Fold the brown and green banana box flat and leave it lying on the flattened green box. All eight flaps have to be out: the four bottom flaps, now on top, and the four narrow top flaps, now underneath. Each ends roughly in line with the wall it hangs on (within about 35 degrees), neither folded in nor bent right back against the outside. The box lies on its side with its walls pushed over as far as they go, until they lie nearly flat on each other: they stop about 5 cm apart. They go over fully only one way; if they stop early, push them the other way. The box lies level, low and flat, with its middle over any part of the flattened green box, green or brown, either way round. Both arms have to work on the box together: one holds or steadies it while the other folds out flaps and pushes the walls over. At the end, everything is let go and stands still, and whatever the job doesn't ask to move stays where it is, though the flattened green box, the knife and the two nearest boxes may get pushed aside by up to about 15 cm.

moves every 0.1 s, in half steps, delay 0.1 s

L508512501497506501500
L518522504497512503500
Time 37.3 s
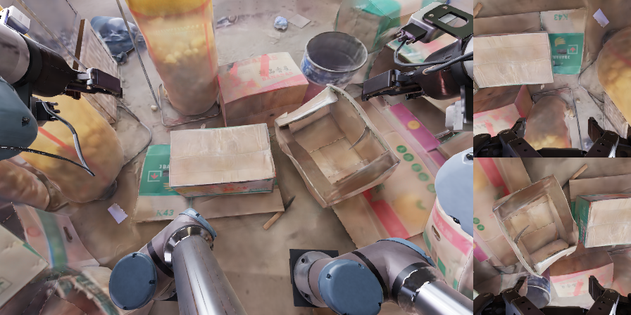C564 R579581325499588548400498501088 L425580330500588548400500502088

L541554509491530507500
L565584516486548510500
L590620521478568513500
L612646525473582516500
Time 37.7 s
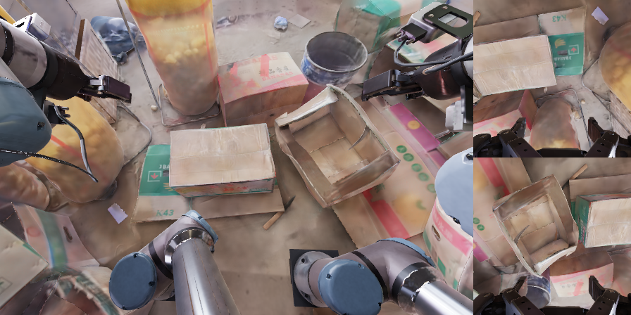C564 R579581325499588548400498501088 L429586331503589545401497512088

L627664526470592519500
L635674527469598520500
L638680526469602520500
L640682526468602522500
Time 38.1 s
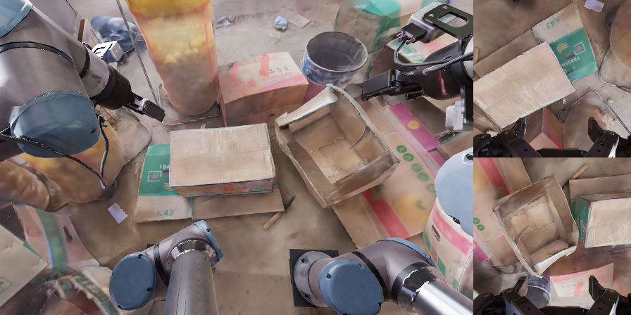C564 R579581325499588548400498501088 L444604335511595531412494548088

L640684526468604522500
L640684526468604522500
L640682526469602520500
L638680526469600520500
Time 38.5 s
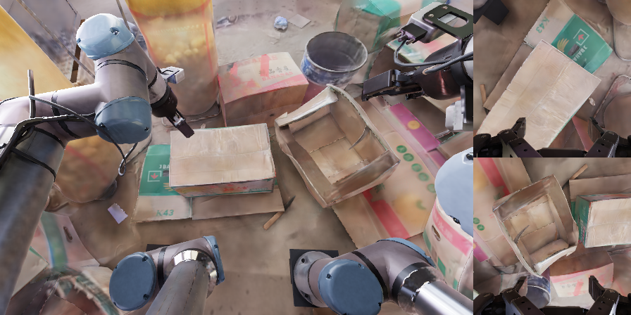C564 R579581325499588548400498501088 L460626338511599513441496581088

L624662523471590519500
L609644521475582516500
L585610517480564514500
L563584513486548510500
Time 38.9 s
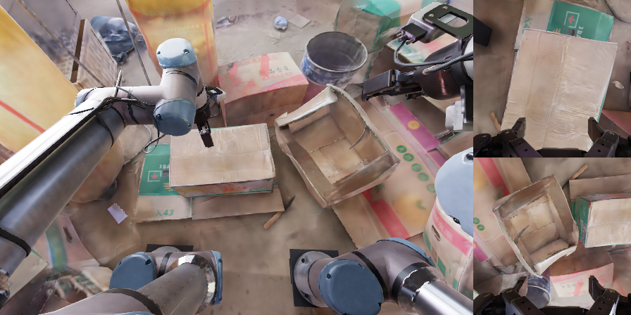C564 R579581325499588548400498501088 L475646341505600497476504597088

L541554509491530507500
L524532505494518504500
L512516502497510501500
L506506502
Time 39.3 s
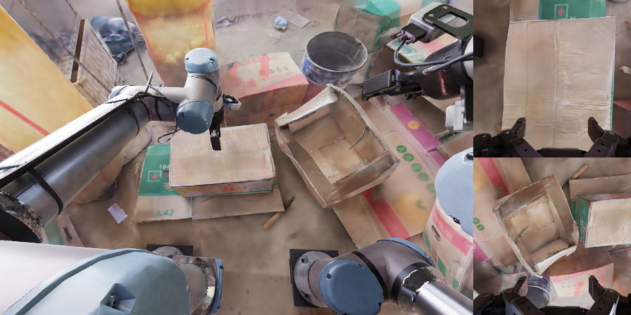C564 R579581325499588548400498501088 L481654342501600492491508599088

L504502501
hold
hold
hold
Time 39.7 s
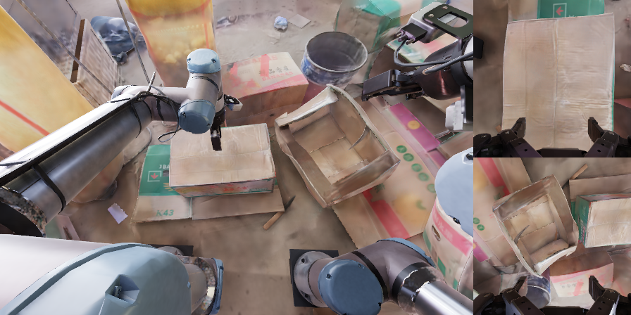C564 R579581325499588548400498501088 L482655342501600491493509599088

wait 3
L500508496494498500500
L499516491487498500500
L498540476468500499500
L499560463452500497500
L498578452439500497500
L499590446429500495500
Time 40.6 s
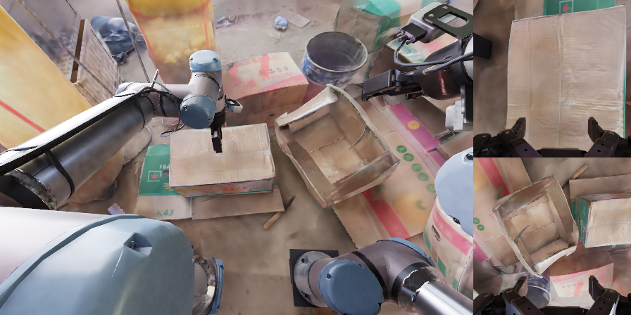C564 R579581325499588548400498501088 L482659340502598481493520598088

L499590451437500496500
L498586459448500496500
L499578470465500498500
L498570478479500499500
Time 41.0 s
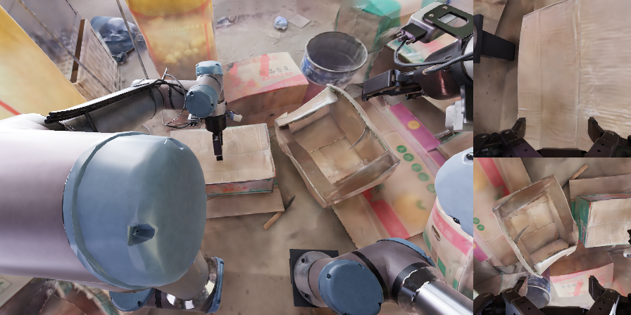C564 R579581325499588548400498501088 L482669334503590456494544590088

L497560484489500500500
L497550490
L498536482
L500522477
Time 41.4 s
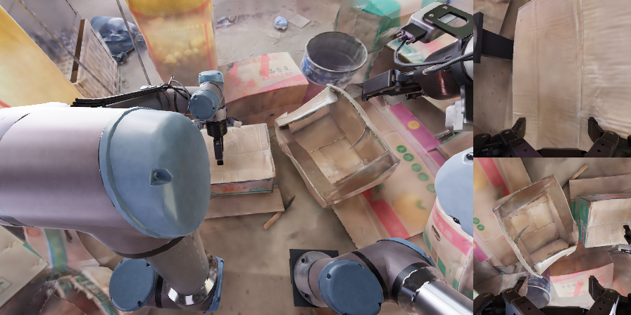C564 R579581325499588548400498501088 L482677332503587450494550587088

L501510464
L502504456
L502490456
L503480458
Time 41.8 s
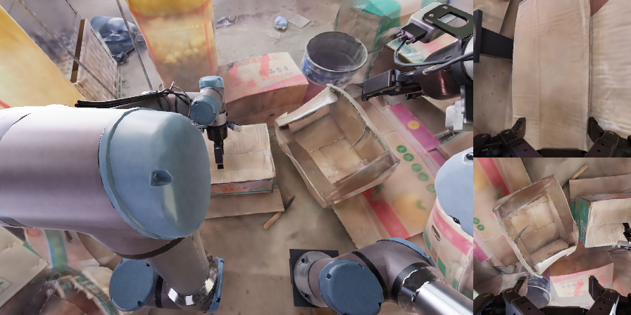C564 R579581325499588548400498501088 L482679329503587450494550586088

L501464468
L501450475
L502432477
L503420475
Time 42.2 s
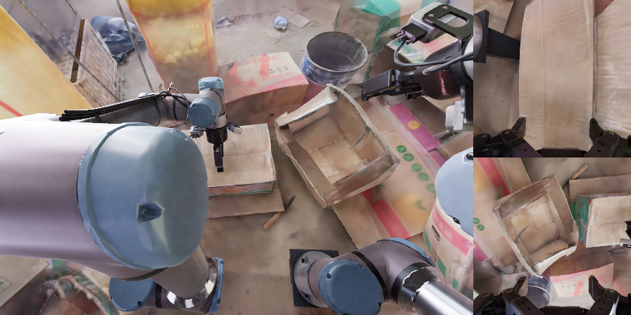C564 R579581325499588548400498501088 L483675325503587450494550586088

L502402467
L504390455
L505382434
L506378415
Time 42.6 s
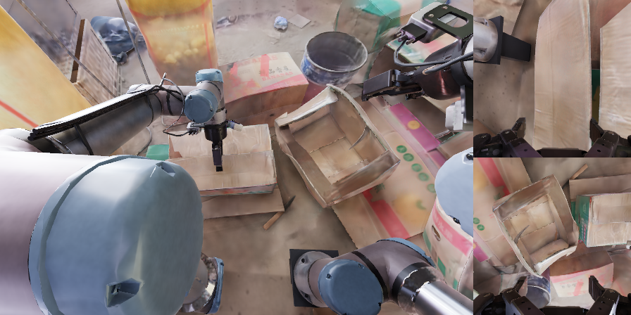C564 R579581325499588548400498501088 L483664321503587450494550586088

L508390392508500501500
L509406373515500501500
L509432356521500501500
L508456345525500501500
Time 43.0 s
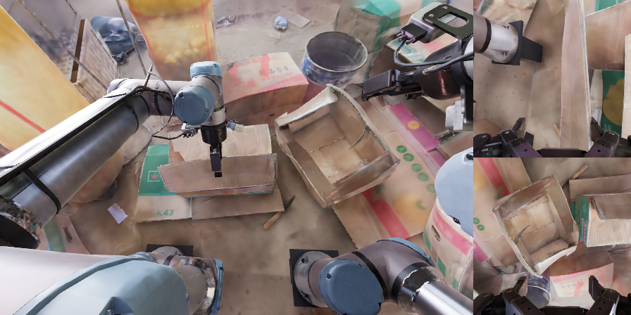C564 R579581325499588548400498501088 L484650310503588453494548588088

L509486343527500502500
L510508348527500502500
L507520372525500501500
L507526396523500502500
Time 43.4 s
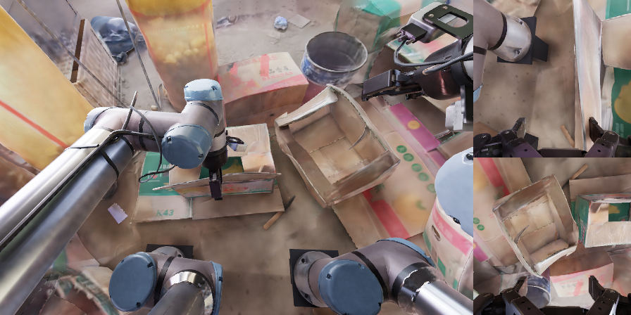C564 R579581325499588548400498501088 L485647291503593463494538592088

L503506446519500501500
L500484487515500501500
L494458538516500502500
L493440576518500503500
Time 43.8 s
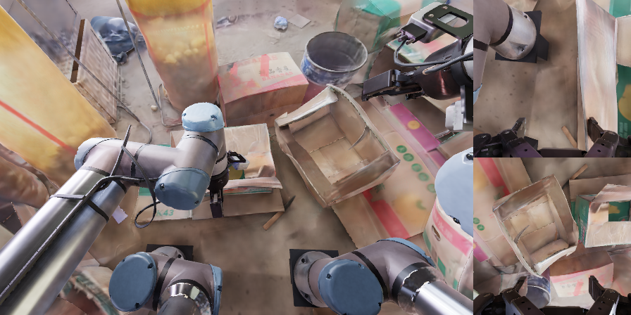C564 R579581325499588548400498501088 L486648283502596470494530595088

L489448615527500502500
L487464644535500502500
L486486676547500505500
L484502697555500506500
